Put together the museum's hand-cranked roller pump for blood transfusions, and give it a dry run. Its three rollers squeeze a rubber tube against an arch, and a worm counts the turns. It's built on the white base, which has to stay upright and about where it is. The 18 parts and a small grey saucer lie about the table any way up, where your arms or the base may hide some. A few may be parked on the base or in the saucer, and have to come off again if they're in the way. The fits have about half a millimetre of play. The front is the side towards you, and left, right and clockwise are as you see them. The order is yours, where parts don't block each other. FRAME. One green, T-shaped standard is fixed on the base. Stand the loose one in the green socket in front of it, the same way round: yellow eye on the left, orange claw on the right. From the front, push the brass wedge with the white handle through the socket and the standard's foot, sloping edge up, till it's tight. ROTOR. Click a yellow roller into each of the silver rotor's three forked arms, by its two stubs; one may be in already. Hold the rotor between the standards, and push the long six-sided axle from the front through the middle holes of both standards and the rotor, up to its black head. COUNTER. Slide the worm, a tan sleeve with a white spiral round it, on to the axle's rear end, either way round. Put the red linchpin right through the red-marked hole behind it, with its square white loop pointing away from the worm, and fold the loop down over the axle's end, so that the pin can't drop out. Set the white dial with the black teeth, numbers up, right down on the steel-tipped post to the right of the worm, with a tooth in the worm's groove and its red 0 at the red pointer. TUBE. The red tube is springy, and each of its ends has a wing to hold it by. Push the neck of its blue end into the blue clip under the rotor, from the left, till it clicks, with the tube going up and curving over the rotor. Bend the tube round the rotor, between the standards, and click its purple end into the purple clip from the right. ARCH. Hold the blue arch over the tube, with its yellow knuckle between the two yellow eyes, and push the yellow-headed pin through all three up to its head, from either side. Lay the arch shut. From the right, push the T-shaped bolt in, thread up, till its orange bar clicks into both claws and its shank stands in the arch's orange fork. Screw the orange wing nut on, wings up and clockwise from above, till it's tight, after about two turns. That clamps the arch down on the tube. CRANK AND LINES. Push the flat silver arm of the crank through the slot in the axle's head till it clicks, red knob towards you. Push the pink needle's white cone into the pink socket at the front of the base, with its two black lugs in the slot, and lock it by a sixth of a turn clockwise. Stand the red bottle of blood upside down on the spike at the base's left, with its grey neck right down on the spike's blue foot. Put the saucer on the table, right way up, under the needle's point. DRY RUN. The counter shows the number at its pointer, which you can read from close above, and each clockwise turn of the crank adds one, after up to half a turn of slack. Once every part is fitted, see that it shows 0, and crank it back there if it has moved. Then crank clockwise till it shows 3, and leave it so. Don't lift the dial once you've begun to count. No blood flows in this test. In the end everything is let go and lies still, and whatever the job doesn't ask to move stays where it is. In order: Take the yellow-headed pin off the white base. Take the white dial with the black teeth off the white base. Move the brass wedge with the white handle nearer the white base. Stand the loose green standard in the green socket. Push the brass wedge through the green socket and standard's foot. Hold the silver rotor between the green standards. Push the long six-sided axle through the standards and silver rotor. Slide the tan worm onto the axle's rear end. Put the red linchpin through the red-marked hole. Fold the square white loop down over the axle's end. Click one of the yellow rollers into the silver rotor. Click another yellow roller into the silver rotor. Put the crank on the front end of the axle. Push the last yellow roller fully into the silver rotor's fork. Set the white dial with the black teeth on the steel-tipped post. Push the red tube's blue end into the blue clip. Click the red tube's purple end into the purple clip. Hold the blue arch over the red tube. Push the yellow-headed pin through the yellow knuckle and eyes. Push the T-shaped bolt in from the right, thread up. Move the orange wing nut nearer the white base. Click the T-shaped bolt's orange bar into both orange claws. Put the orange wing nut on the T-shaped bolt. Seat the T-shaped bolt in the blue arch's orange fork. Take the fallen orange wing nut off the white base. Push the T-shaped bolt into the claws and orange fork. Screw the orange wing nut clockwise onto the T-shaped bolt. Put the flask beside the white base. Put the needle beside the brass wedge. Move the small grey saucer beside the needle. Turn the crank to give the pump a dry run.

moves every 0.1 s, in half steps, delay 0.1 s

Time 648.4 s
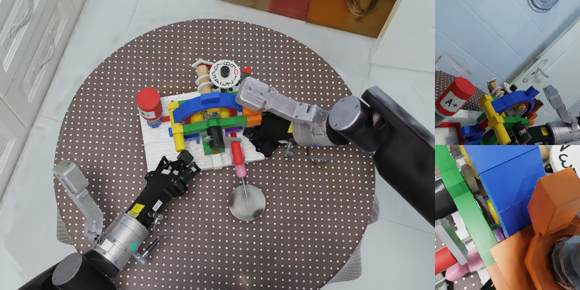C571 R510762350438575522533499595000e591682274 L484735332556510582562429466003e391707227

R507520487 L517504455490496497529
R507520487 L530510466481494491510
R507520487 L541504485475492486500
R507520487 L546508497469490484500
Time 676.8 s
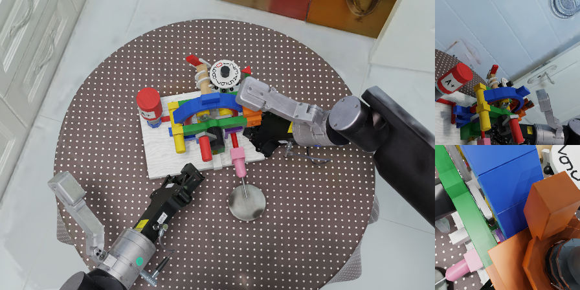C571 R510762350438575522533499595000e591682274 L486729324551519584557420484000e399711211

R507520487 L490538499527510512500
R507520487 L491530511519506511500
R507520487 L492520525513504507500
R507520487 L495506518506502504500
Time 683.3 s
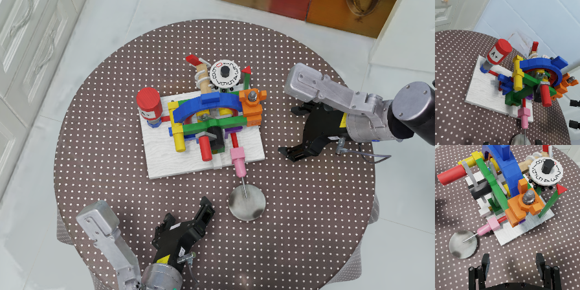C571 R528736343439577520532500595068e608668263 L484738308520557579578441523069e412716207

R500502496
hold
hold
hold
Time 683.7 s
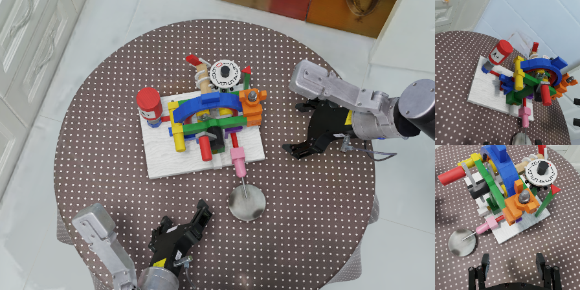C571 R529734343439577521532500595068e608668262 L483737307520558579578442523069e410716206

hold
hold
hold
hold
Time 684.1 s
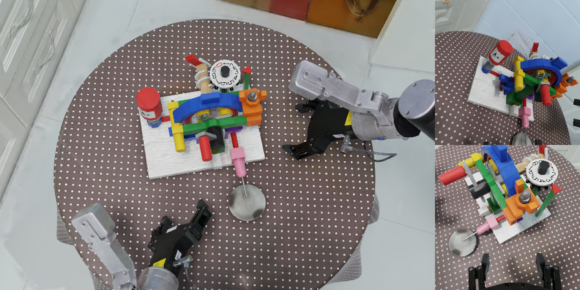C571 R529735343439577521532500595068e609668262 L483737307520558579578442523069e410716206

hold
hold
hold
hold
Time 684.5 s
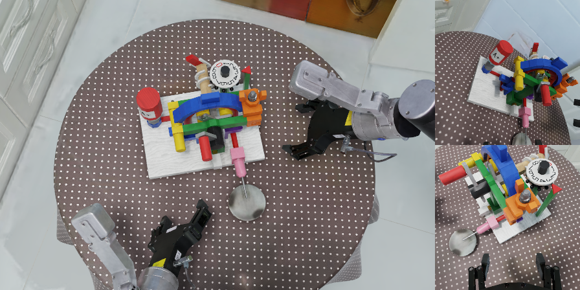C571 R529735343439577521532500595068e609668262 L483737307520558579578442523069e410716206

hold
hold
hold
hold
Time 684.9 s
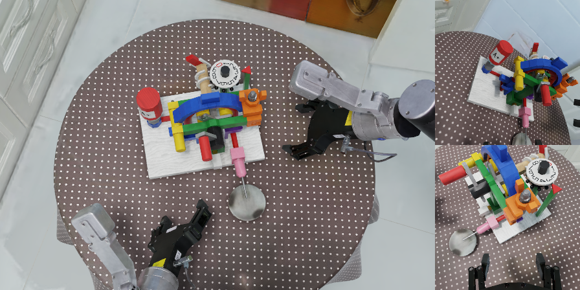C571 R529735343439577521532500595068e609668262 L483737307520558579578442523069e410716206

done
